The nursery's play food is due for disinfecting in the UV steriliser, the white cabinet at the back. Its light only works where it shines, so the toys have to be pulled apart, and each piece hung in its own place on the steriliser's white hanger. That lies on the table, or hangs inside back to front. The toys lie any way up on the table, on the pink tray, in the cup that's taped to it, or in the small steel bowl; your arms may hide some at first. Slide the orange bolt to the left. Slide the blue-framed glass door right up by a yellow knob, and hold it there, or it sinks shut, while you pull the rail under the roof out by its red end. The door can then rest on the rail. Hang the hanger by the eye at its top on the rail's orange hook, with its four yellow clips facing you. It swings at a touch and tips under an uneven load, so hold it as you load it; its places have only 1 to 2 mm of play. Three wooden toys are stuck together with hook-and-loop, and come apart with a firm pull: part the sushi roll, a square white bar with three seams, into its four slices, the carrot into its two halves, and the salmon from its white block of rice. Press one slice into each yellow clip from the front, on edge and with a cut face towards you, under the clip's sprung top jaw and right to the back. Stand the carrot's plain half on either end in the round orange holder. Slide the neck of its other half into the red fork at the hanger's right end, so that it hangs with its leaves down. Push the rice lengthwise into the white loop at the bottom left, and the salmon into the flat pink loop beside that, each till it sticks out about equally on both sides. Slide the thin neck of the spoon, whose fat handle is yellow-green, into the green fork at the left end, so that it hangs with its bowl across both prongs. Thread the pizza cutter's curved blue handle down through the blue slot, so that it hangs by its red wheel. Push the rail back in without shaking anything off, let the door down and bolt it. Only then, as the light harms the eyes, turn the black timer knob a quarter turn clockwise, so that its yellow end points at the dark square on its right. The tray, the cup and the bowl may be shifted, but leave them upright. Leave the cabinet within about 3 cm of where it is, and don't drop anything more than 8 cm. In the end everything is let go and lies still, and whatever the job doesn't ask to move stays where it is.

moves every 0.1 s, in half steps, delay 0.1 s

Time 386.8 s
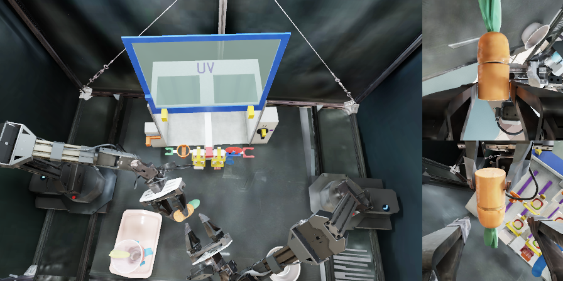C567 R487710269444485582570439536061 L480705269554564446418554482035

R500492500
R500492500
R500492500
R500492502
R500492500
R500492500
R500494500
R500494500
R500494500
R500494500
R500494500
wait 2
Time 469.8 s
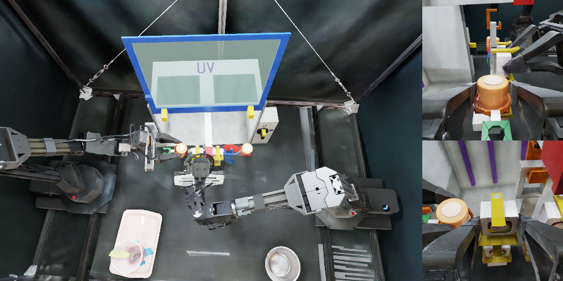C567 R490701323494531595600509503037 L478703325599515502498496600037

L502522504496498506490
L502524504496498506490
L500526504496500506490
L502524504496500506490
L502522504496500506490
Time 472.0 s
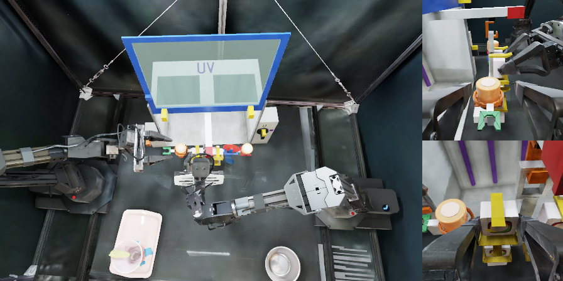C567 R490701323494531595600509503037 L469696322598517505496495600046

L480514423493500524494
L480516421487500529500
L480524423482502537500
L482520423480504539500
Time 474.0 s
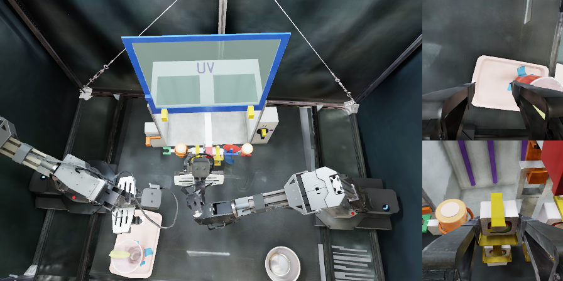C567 R490701323495531595600509503037 L447703271518598489495512599041

L482528455506510550500
L482530455508510550500
L482530455508512550500
L480528453508512550500
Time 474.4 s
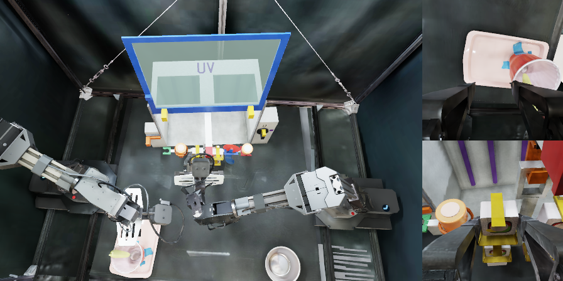C567 R490701323495531595600509503037 L443706264491599492497508600041

L480530451508514550500
L478530449508514548500
L477528443508518546500
L479526445508518542500
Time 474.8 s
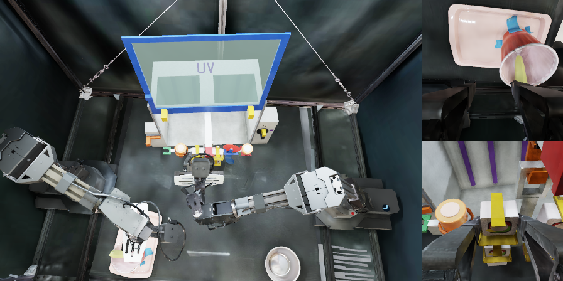C567 R490701323495531595600509503037 L439709256465594498503504600041

L484522455506516532500
L488520461505514522500
L492516464503512516500
L492514468503510514500
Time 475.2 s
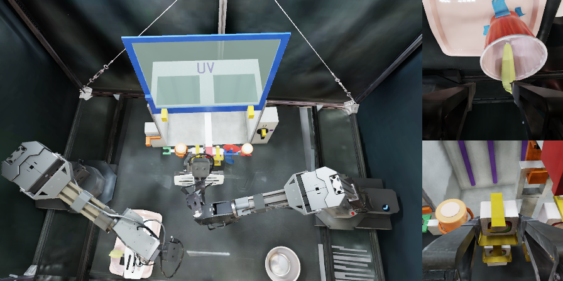C567 R490701323495531595600509503037 L437711249453588503511502599041

L495514472503510512500
L497514478502508510500
L497514480502506510500
L497512482500506508500
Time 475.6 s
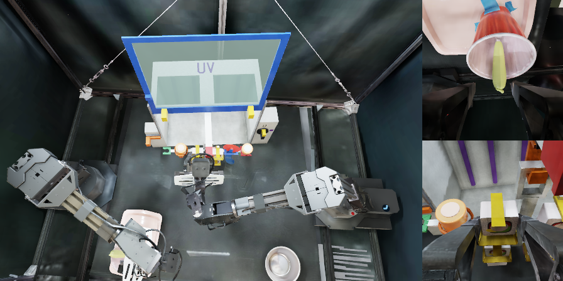C567 R490701323495531595600509503037 L436711245450586506516502599041

L497512482500506508500
L497512482500506506500
L499510488502506506500
L500512492502504506500
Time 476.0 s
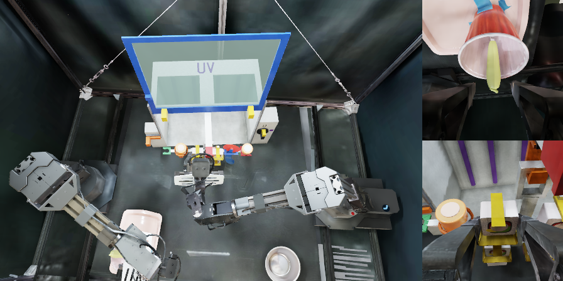C567 R490701323495531595600509503037 L435712242449586507518503598041

L502510496
L502512498
L502510498
L502512498
L502512498
L500512496
L500512498
L502512496
L502510498
L502512498
L502512498
L502512498
L500512498
L502512498
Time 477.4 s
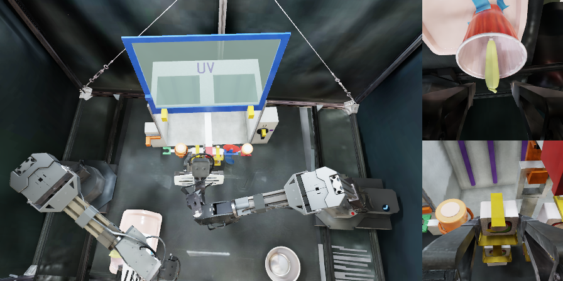C567 R490701323494531595600509503037 L435712242449586508519502598041

L502506498
L500506498
L500508498
L502506498
L500506498
L500506498
L500506498
L500506498
L500506498
L500506498
L500506498
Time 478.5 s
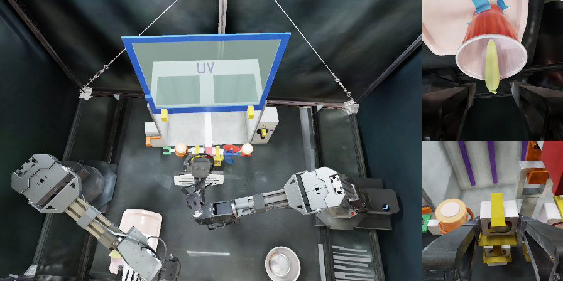C567 R490701323494531595600509503037 L435712242448585508519502598041

L502504498
hold
hold
hold
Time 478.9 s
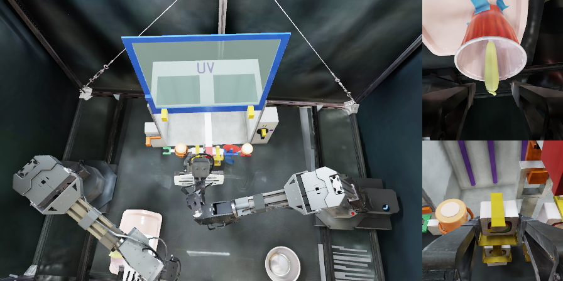C567 R490701323494531595600509503037 L435713242447585508519502598041

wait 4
L496506502
L492512502
L484524505
L478534507
L474538507
L472536507
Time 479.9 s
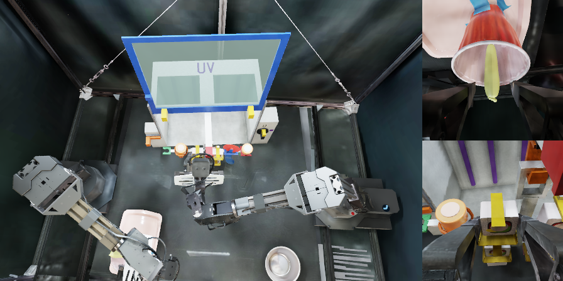C567 R490701323494531595600509503037 L433718242447584509519502598041

L478524505
L482518505
L482518507
L484518505
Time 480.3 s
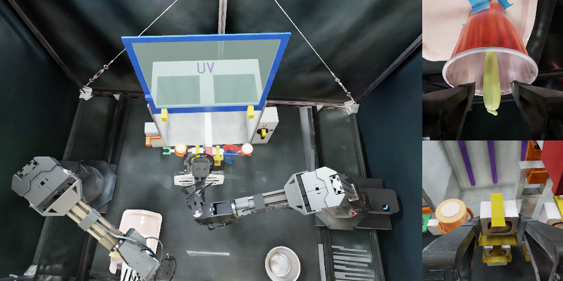C567 R490701323494531595600509503037 L430723243447584509519502598041

L486512505
L488510505
L486508505
L486510505
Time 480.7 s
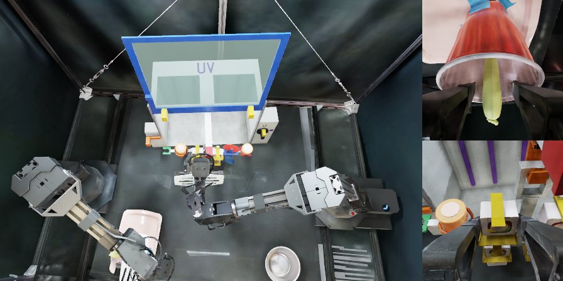C567 R490701323494531595600509503037 L429725243447584509519502598041

L488508503
L488504503
L490502502
L492500504
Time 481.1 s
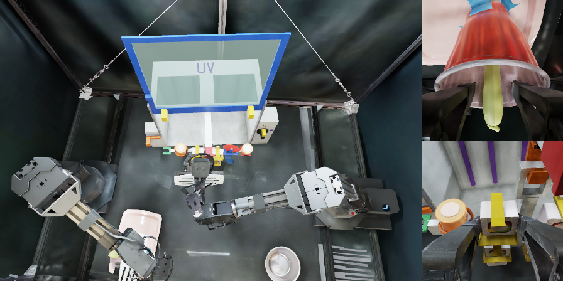C567 R490701323494531595600509503037 L428727243447584509519502598041

L494500504
L494496502500500498460
L494496502500498498460
L494496504500498498473
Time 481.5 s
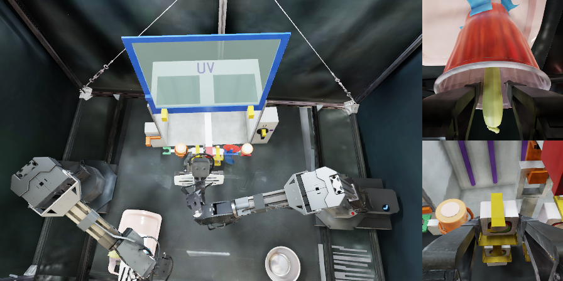C567 R490701323494531595600509503037 L428727243447584509519502598021

L494498504500498498480
L496496504500498500480
L494496504500500500480
L494496504
L496496502
L496498504
L496498504
L496498502
L496498502
L496496502
L496496502
L496496504
L496498502
L496496502
L496496504
L496496504
L496496504
L496498502
L496496502
L496498504
L496498502
L496498502
L498498502
L498498502
L498498502
L498498502
L498498502
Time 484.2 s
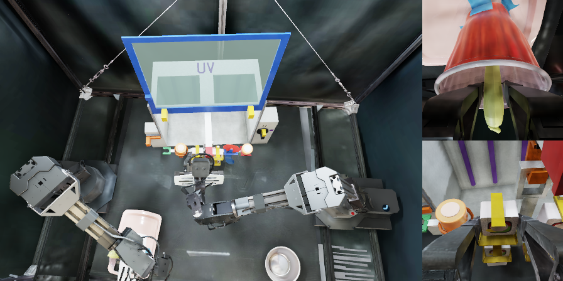C567 R490701323494531595600509503037 L427727244447585508519502598021

hold
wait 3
L502492500
L506482500
L510466500
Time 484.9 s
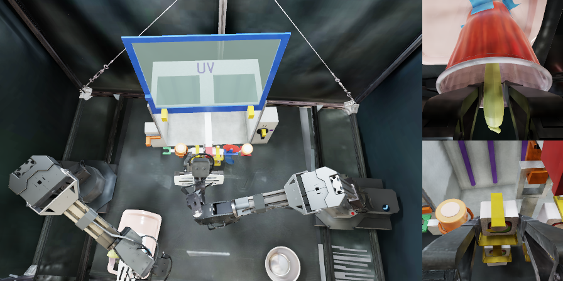C567 R490701323494531595600509503037 L427726244447584509519502598021

L516454497
L516462497
L516474499
L512486499
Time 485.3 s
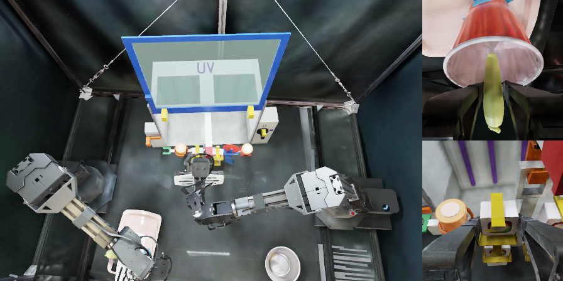C567 R490701323494531595600509503037 L428721244447584509520502598021

L510492500
L510494500
L510494500
L510494500
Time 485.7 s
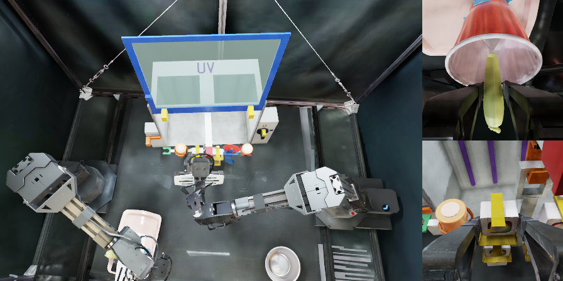C567 R490701323494531595600509503037 L428720244447584509520502598021

L508496500
L506498500
L508498500
L506498500
L506498498
L506498498
L506498498
L504498500
L504498500
L504498500
L504498500
L504498500
L504498500
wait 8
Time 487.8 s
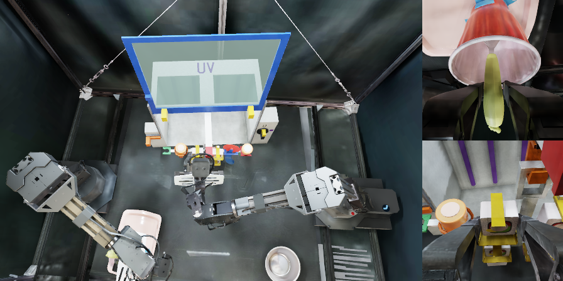C567 R490701323494531595600509503037 L429719244448585508519502598021

L500486500
L500468500
L500436500
L500412502
L498396502
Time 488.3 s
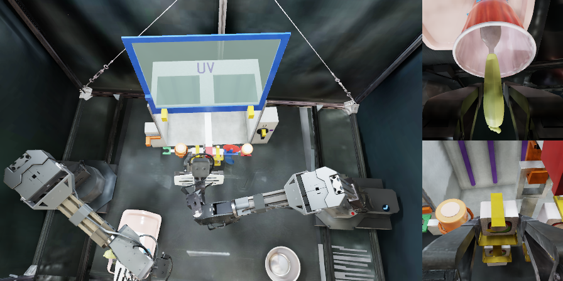C567 R490701323494531595600509503037 L429710244448585509519502598021

L498392504
L500416510502496490490
L501442518503492482490
L505480528503486472490
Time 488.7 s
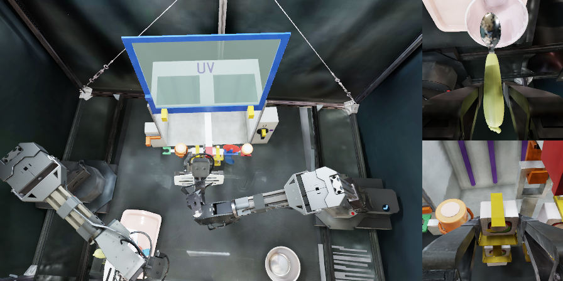C567 R490701323494531595600509503037 L429695246452587508516500599020

L506506534504482466490
L504530542506480462490
L504538546508480462490
L504546548508482460490
